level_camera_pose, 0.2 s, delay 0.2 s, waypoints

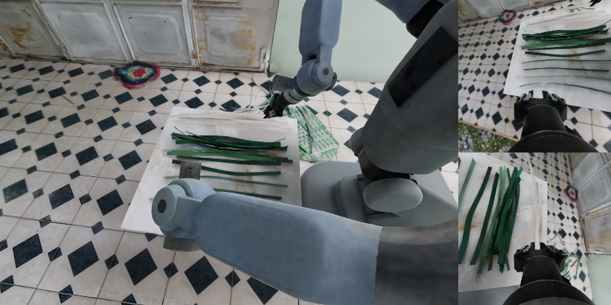R 149 635 662, -33 87 36, 8 -36 93, 17. L -123 595 233, -20 92 34, 98 21 -1, 31. Camera 722, 0 80 60, 100 0 0
R537659416467587536508464593017 L469649308480592534598521499031

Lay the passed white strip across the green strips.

R523658406453584527478459588000 L469649309480592534598521500032
